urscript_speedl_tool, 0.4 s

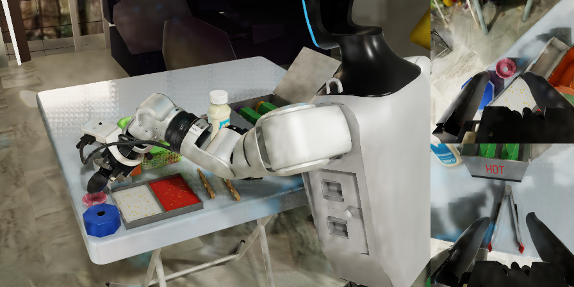R 253 511 951, -35 78 53, 83 -1 56, 69. L -213 516 783, -56 80 21, 36 1 93, 56. Camera 571, 0 48 87, 100 0 0

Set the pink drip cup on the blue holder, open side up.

speedl(in_tool([-0.024, 0.010, 0.102, -0.03, 0.01, 0.05]), a=5) # right
rq_move(26) # right
speedl(in_tool([-0.011, 0.001, 0.101, 0.01, 0.01, -0.05]), a=5) # left
rq_move(66) # left
